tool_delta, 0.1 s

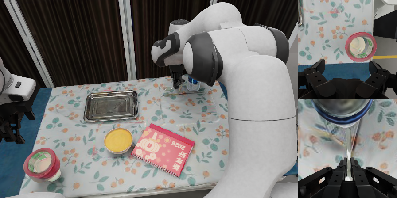R 111 746 816, 1 100 -1, 33 -2 -95, 7. L -400 554 417, 0 100 0, 2 0 -100, 85. Camera 804, -2 72 70, 100 3 0

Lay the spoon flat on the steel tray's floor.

R499497500501499500493 L500500500
